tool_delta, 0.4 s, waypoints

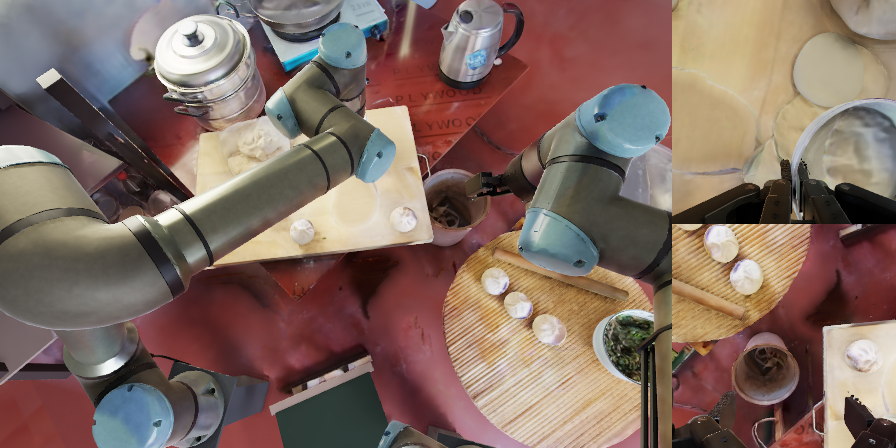R 231 629 293, -9 97 21, -100 -9 1, 87. L -52 723 504, -5 99 12, -33 -13 94, 6. Camera 852, -11 92 37, 99 12 0

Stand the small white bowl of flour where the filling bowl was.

R500500500 L547364486499498511494
